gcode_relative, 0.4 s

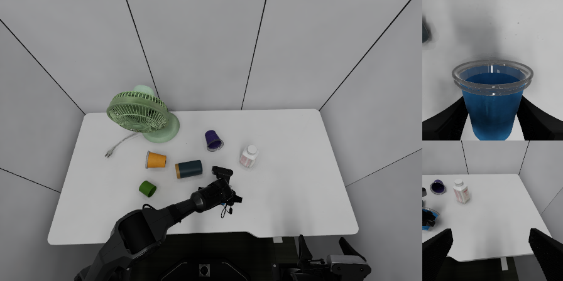R 106 -324 264, 86 -8 -50, -7 -100 3, 100. L 282 -67 41, 16 -3 -99, -25 -97 -1, 60. Camera 79 -19 885, 47 -2 -88, -1 -100 2

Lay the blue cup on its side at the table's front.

T2 G91 G1 X0.0 Y-0.1 Z-1.9 A0.0 B0.0 C0.0 S57.6
